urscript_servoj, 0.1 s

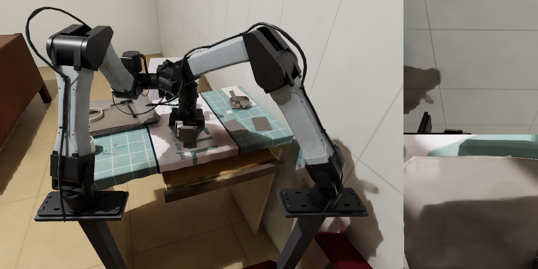R joints 53 130 104 -60 -1 53, 268 52 36, 1 6 -100, 1 -100 -6, 69. L joints -11 121 61 58 78 -89, 399 63 173, 1 -100 -1, 2 -1 100, 90. Camera -353 16 521, 79 -2 -62, -2 -100 1
servoj([0.9232, 2.2696, 1.8068, -1.0516, -0.0261, 0.9178]) # right
rq_move(76) # right
servoj([-0.1912, 2.1095, 1.0721, 1.0042, 1.3698, -1.5589]) # left
rq_move(22) # left

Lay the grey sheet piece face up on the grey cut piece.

servoj([0.9289, 2.3065, 1.8016, -1.0746, -0.0004, 0.9229]) # right
rq_move(86) # right
rq_move(21) # left
